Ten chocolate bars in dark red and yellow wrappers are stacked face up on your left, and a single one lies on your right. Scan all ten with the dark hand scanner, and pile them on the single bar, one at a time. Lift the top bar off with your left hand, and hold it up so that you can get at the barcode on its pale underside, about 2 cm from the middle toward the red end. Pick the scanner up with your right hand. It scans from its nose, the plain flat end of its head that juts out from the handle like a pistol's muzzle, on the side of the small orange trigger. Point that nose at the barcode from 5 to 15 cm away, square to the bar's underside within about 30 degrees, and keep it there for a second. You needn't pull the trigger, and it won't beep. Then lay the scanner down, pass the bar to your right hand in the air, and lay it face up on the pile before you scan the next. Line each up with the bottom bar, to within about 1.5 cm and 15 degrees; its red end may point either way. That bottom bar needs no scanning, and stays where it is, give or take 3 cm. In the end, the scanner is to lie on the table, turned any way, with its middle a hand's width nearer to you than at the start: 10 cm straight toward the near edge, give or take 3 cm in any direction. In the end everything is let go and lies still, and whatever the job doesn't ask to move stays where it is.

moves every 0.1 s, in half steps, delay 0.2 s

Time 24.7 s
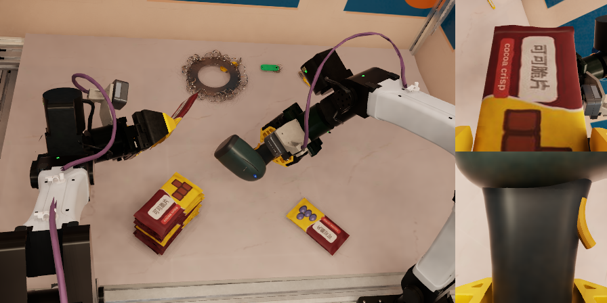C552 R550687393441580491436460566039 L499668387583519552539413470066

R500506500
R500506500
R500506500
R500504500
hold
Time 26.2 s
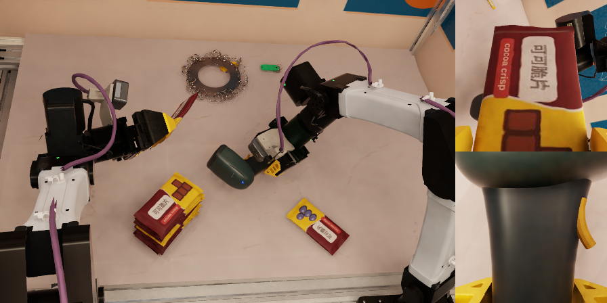C552 R549705397451585483439480577039 L499668387583519552539413470066

R496532542499516490490
R499532536497518488490
R501526532495518486490
R499520532497514490490
R500518524499510492490
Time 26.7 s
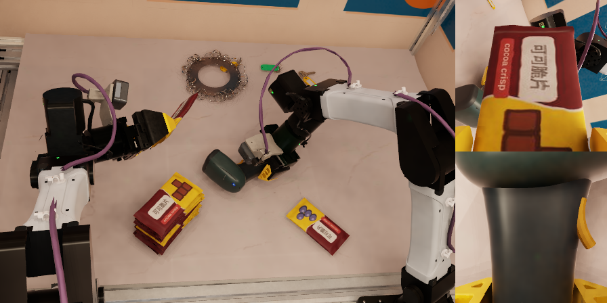C552 R548715401456587481444490582039 L499668387583519552539413470066

R505508516503508494490 L511508507506506504490
R505508514503506494490 L521516512511512511490
R507508513503504494490 L531526519520520520490
R507508511501504494490 L536528519530528527490
R507508511501504494533 L539532517535530531490
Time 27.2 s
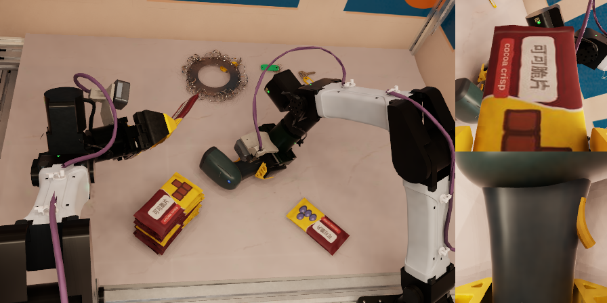C552 R547717403456588481447492585039 L500670388584520550540414468066

R507508511501504494533 L539536511537532533490
R509496511503502494528 L542540508537534533490
R511480513 L542542508535534535490
R517450512 L542544506535534535490
R526426504 L544544504533534535490
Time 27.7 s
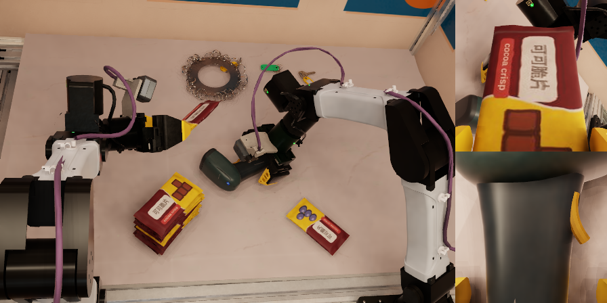C552 R547718404457588482448492585070 L506674393588526539545432443066

R537408495494506499500 L542542502529532533490
R543390490492510505500 L540540499527530530490
R539386485491510507500 L532536497522526526490
R532376481491512513523 L533536495520526526490
R526374472487514517523 L534536497518526526490
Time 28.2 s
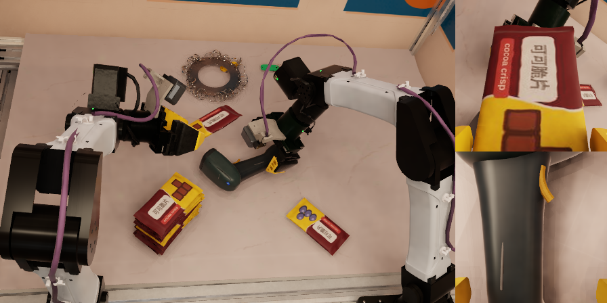C552 R552710407457589483453493588070 L513678396589536530544456422066

R523386466485514517512 L535534495516524523490
R521382464482516519500 L535534493516524523490
R517376461482518519500 L535532493516526525490
R513382461482516519500 L533530495514524523490
R490384453482518521500 L539530495518526526490
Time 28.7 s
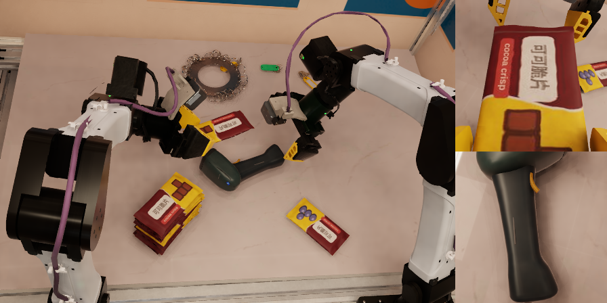C552 R557694408450585484463495593092 L518681398586544524538475411066

R467390445480520522500 L541534493520528528490
R466412447482516519500 L535530491512524523490
R452442452484516519500 L535528491510520521490
R443466457484516519500 L535528491506518519490
R453476464488512517500 L531526491503514514490
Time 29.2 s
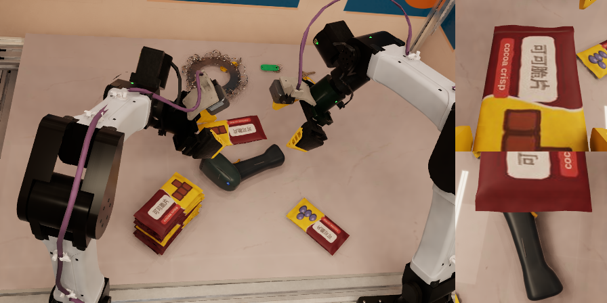C552 R555682405441580484476501597092 L525682400583553519526494404066

R458484472495506516500 L521524490499510510490
R464486481501502514500 L509524489495506508490
R471482481503500512500 L507520489494504505490
R470484479503498512500 L509520487492504503490
R472486479503498510500 L509518487492504503490
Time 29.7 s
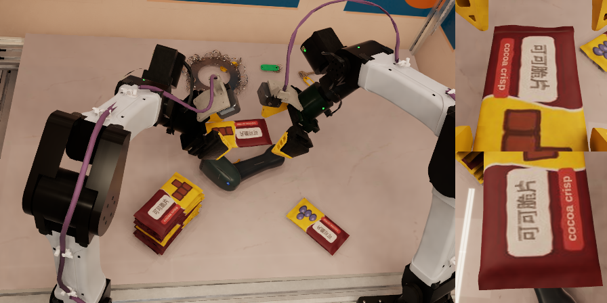C552 R549684401438577483483507598092 L528683400580557518522501402066

R473488482503496510500 L509516489492504501490
R477486482503496510500 L505510492494504501490
R479486482503496508500 L502504496
R479492482501496508500
R478494480501496508500
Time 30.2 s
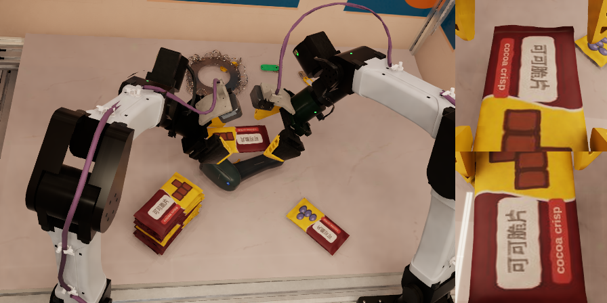C552 R545686401437576484483506598092 L529686399579559515520498402066

R478498480501496506500
R484496481501496506500
R487492483501496506500
R491490485501496506500
R491488485501496506500
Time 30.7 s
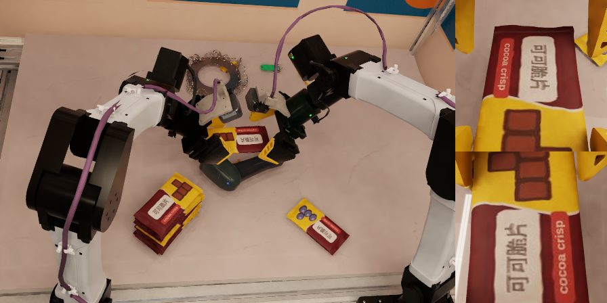C552 R543687400436575484483506598092 L529686399579559515520498402066

R491488485501496506500
R493488485500496504500
R493486485
R495484488
R497484492
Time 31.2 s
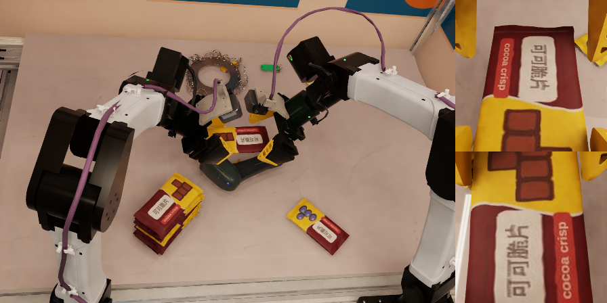C552 R543688400436575484483506598092 L529686399579559515520498402066

R499486494
R500488496
R500490498
R500496498
hold
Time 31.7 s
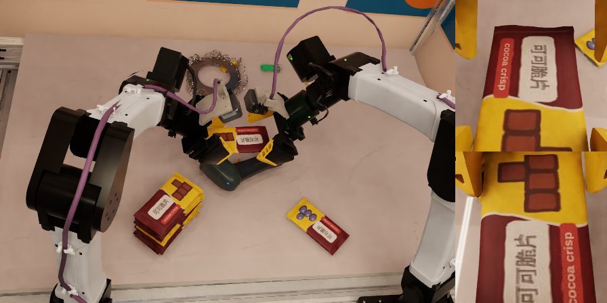C552 R542686399435574484481505598092 L529686399579559514519498402066

hold
hold
R502502500500500500460
R502502500500500500460
R502502500500500500460
R502502498500500500460
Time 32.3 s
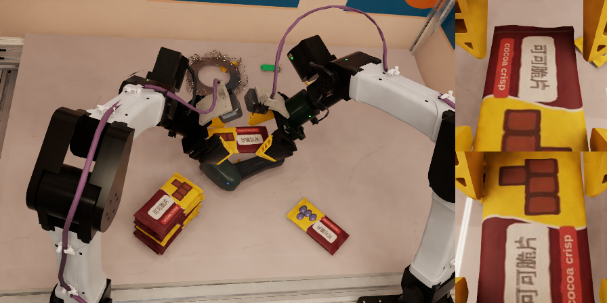C552 R542686399435574484481505598070 L529686399580559514519498402066

R502502498500500500460
R502502498500500500460
L498500502502498500529
L496498502502498500529
R506502501 L484492497502498500525
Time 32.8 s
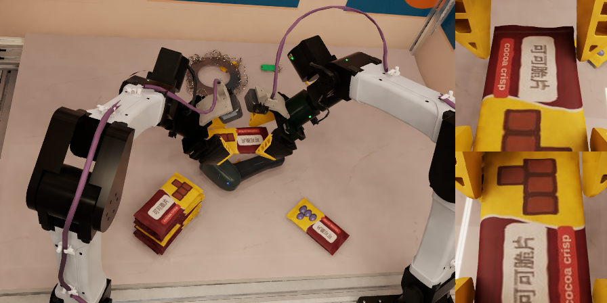C552 R542686398435574484481505598066 L529686398580559514519497402067

R510498501 L475486492
R527502490 L452478474502488500500
R542504478 L434472454500478500500
R536500483 L440476453500480500500
R538500481508508505490 L446484449498474502500
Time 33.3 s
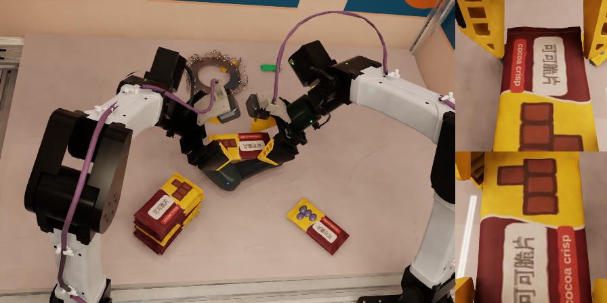C552 R544688395436575482481508598066 L527685397580558515520498402093

R541506471507514507490 L446502447492468503500
R548512460506518504490 L441514441490462505500
R543510466508526505490 L438508449494458503500
R539510471512534505490 L440508455498458504500
R541518469510540503490 L440514455498456504500
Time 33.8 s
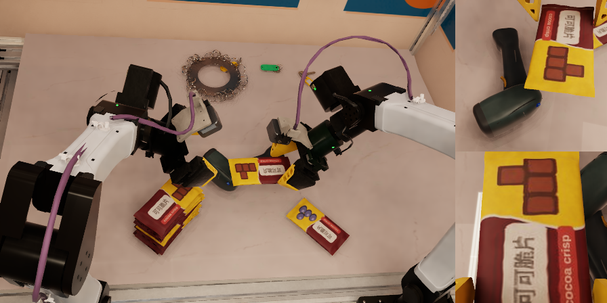C552 R555691384435575483486510599066 L518681385578558525532498405093

R527512492510532501490 L452516474496464506500
R524512498512534499490 L452520474496462506500
R527516492512536499490 L448526469496460506500
R539526469510540497490 L442534453494456505500
R527514486510532499490 L453524468496464504500
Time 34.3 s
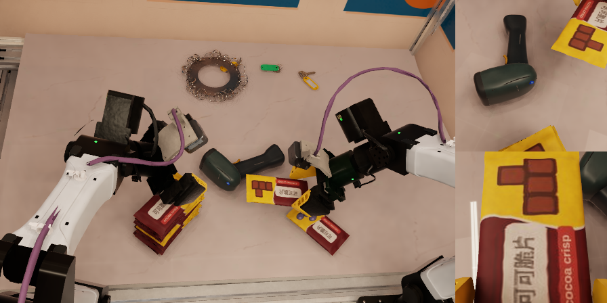C552 R563695373432573495503509600066 L511680376572558538548499412093

R525512492512534499490 L453530468494462505500
R527518490510538499490 L449546461488458505500
R537528471510542497490 L442556449488454505500
R527516488508536497490 L453544464490462505500
R524512500508538497490 L460546476488466505500
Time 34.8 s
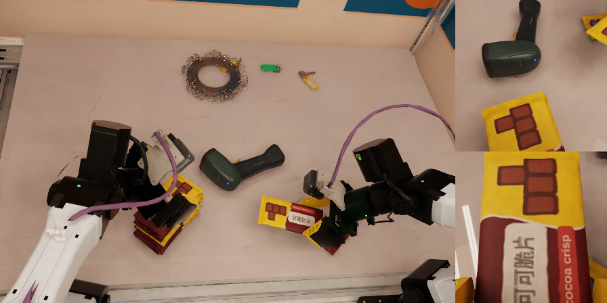C552 R570700361433574507519508598066 L505682367565557551561501421093

R524516504506540497490 L467548487488470505500
R529524494506538495490 L467554487488470505500
R526516498508538497490 L473546488490474505500
R526512506506536495490 L475538492492476503500
R523510514505532492490 L478534496494480503500
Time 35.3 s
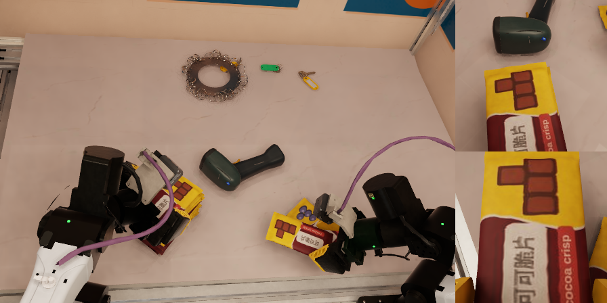C552 R574704353434573517532506594066 L501685362557558558571500430093

R521512518505530492490 L478532498494482505500
R518510520506528495490 L482528500494484505500
R519514516506526495490 L482524500496486504500
R517512515506526495490 L482522500496488504500
R515506517508526497490 L482522502496488504500
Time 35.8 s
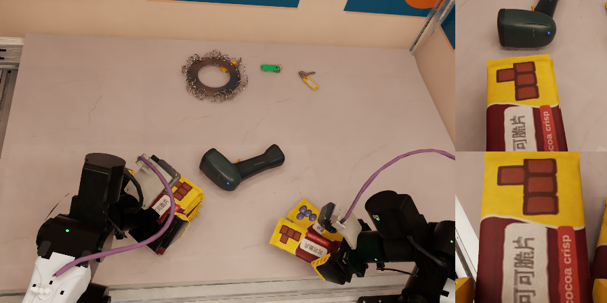C552 R577707349437574523541507591066 L500687361555558560574499433093

R514504519508526497490 L486520503496490504500
R514502523508524497490 L488512503498492502500
R512498527508520497490 L492506501
R508494529510518497490 L496500502
R506494527510514497490
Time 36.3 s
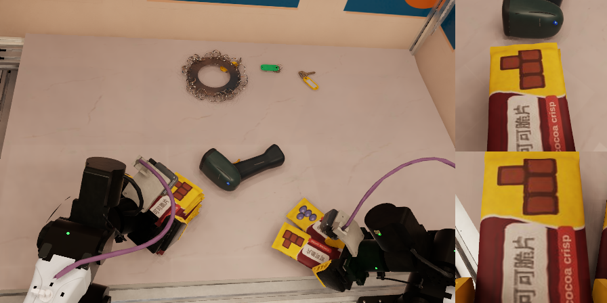C552 R578709348438574526547507588066 L498690361551561561577499436093

R506494527510514497490
R504492526510512497490
R504492522510510497490
R500492518508508499490
R497490514506504501490
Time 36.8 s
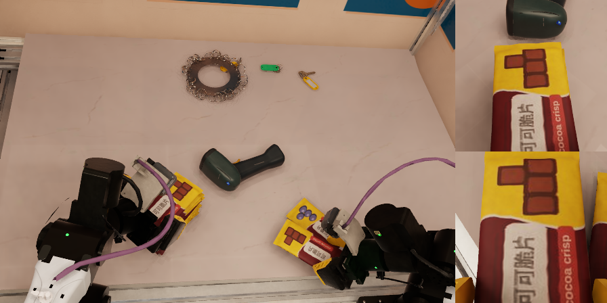C552 R579709349441575530550505586066 L498690361551560562578499437093

R493490509
R492488505
R492486505503500506490
R492488503501500506490
R494488503
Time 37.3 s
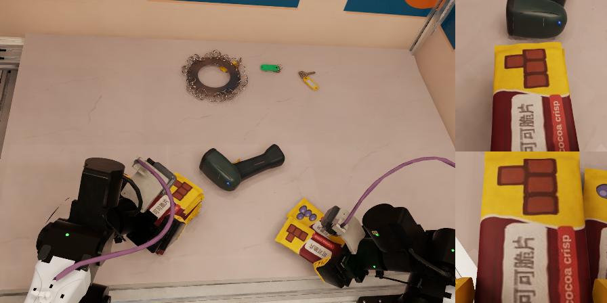C552 R580710351443575533553502585066 L498690361551560562578499437093

R496490502
R496492500
R496494500
R496494500
R498496498
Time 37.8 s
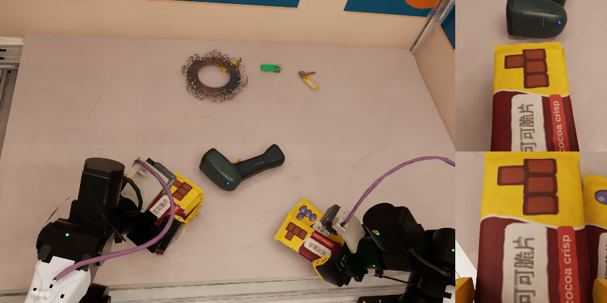C552 R579709351442574534553502585066 L498690361551560562578499437093

R498496498
hold
hold
hold
hold
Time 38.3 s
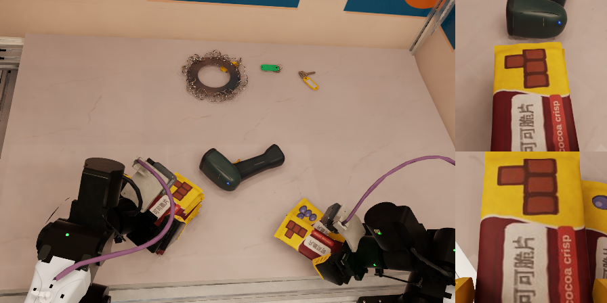C552 R579708351441573534553503585066 L498690361551560562578499437093

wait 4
R511504515500504498490 L502506500500498500500
R521506532500510500490 L502512500
R530510545502514500490 L502516502500494500500
R528514545502510500490 L502512504504492500500
R523522538504506500490 L501508508506490501500
R521532536502504498490 L497506510508488501500
R518548526500502498490 L497504512508486501500
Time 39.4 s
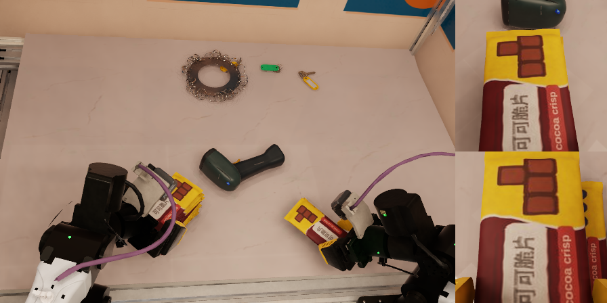C552 R584707360446573542564503577066 L498694360550562560578497437093

R514558519500504498490 L497504512508486501500
R505552508 L497502512508490501500
R500542502 L495502514508490501500
R498526502 L495498514508492501500
R500520500 L495492512508494501500
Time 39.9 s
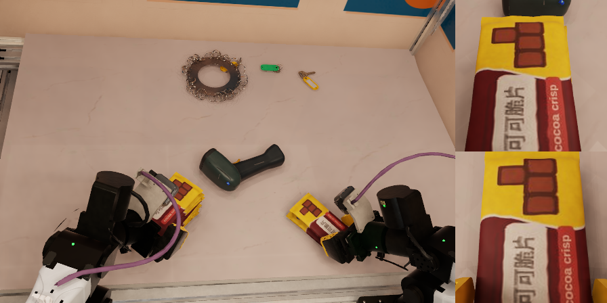C552 R588714365449573546569503572066 L498698360548563561580497440093

R500520496 L497488512508494501500
R503522492 L497488510508496501500
R505526488496496496490 L497488510508496501500
R505526488496496496490 L497490508508496501500
R505524488496496496490 L497490508506496501500
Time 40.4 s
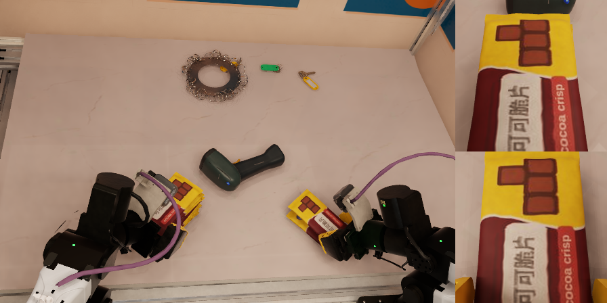C552 R587713367448571548569502573066 L498698361547562562581498441093

R503512494 L499494506504498500495
R500504498 L500498502502498500495
R502504498
R502504498
R502504498
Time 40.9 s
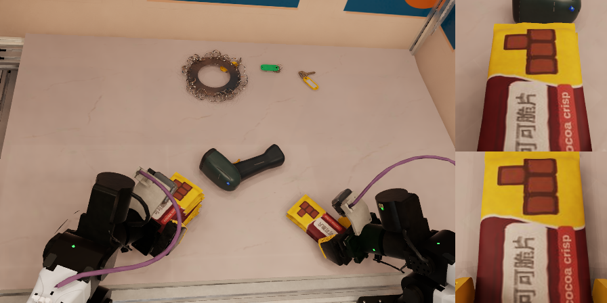C552 R587716366448572546567502574066 L498697362546561565582500442089

R502504498
R502504498
R502504498
R502504498
R502504498
R502504498
R502504498 L500500500500500500491
R502504498 L500500500500500500491
R502504498 L500500500500500500495
R502504498
R502504498
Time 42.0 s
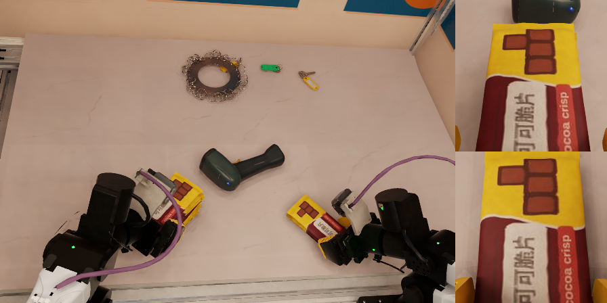C552 R587716366448572546567502574066 L498697362546560565582500443080

R502504498
R502504498498502500528 L500500500500500500460
R502504498498502500528 L500500500500500500460
R502502498498502500524 L500500500500500500460
R500492504 L500500500500500500460
R498490504 L500500500500500500460
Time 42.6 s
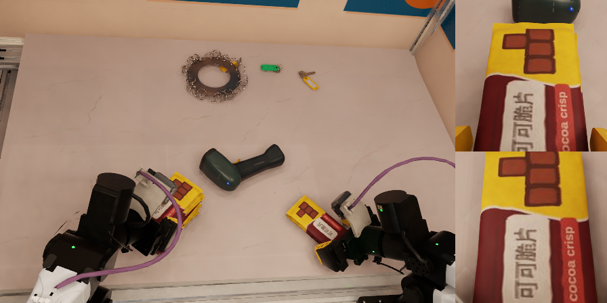C552 R588718365448573545567502574092 L498697362546560565582500443066

R498490504
R498480504
R499470506
R495450510 L500484504
R487432517 L499468508
R475436530504490498500 L500452518495500490490
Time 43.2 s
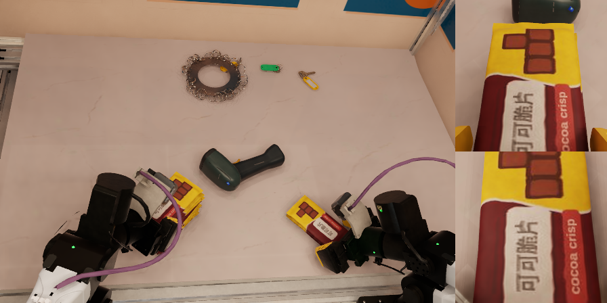C552 R588717364449574544568503574092 L498697362546560565582500443066

R467448539503480494500 L504438528492500481490
R460468543501466488500 L507432535487500469490
R450466548507452491500 L515434533485504459490
R439454555514444495479 L521432536484506452490
R433450558516438497479 L525428540486506449490
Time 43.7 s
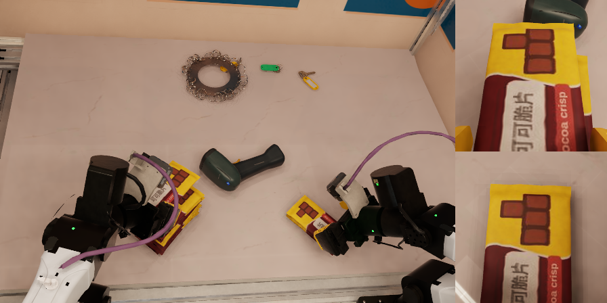C552 R585710370450578538563502578092 L496692366547561564584491447066

R431450558518436500489 L528422547489508447490
R435458555514434497500 L528420549491506445490
R440466549512434497500 L524420550491506445490
R444472543509434493500 L522422550493506445490
R447478536505436492500 L520422552491506445490
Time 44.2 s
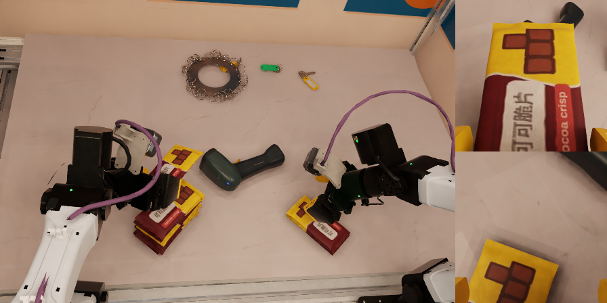C552 R574704382445580524534495594072 L498686373561556556579461454066

R449484530501436490500 L519420554493506445490
R452488526499436488500 L519422556491504445490
R454492522497436488500 L515424556491504445490
R456494518495436488500 L513426557491504447490
R457498512493438487500 L511428557490504449490
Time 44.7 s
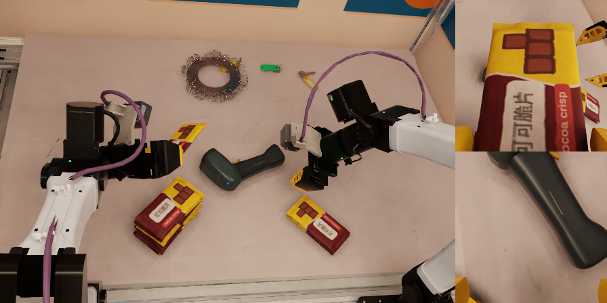C552 R564699395445583510500488599072 L501680383574542553565434463066

R470502495491450491500 L508436543497504462490
R473506486489454491500 L507442537499506468490
R477508482487458491500 L503448534502506474490
R473506490489462491500 L503456536502506476490
R477508486489466493500 L501462532502504480490
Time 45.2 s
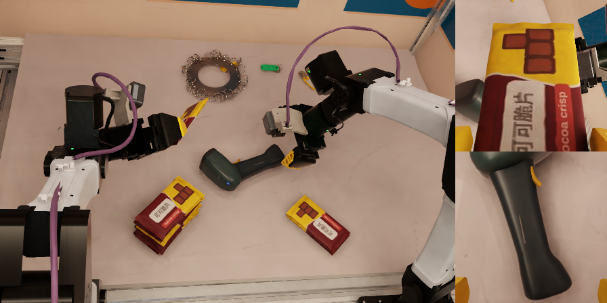C552 R558697404451587499472485595072 L503674391581529551548417471066

R484512481487472493500 L500462522505504486490
R488514481486476495500 L499464516507506491490
R488516481486478495500 L499468510508506495490
R488518481486480495500 L499472510508506497490
R485518483488480495500 L497476508506506497490
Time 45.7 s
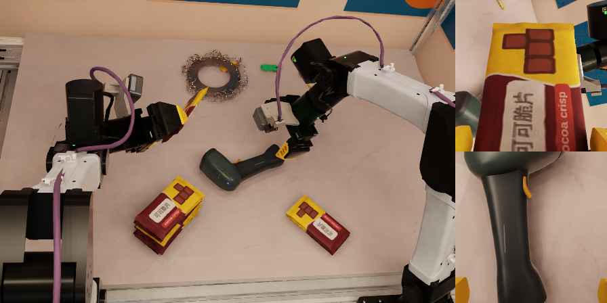C552 R554697408454589492458486590072 L504672395582523552541413474066

R487516483488482495500 L497478508506506497490
R492514479488486495500 L497482506506506499490
R496514476486490497500 L498490504
R498512474486492497500
R498512476488492497500
